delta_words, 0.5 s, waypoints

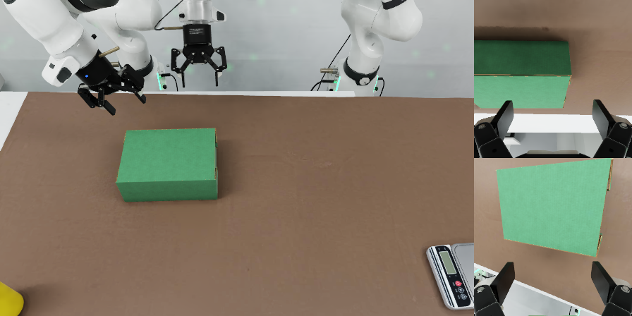R -266 669 650, 39 92 1, -92 39 -6, 88. L -99 707 764, 4 79 -61, 100 -1 5, 87. Camera 896, 0 81 59, 100 0 0

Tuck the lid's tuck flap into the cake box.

R left 11 up 7 away 2 tipaway 1 tipleft 3 L left 1 tipaway 0 open 1
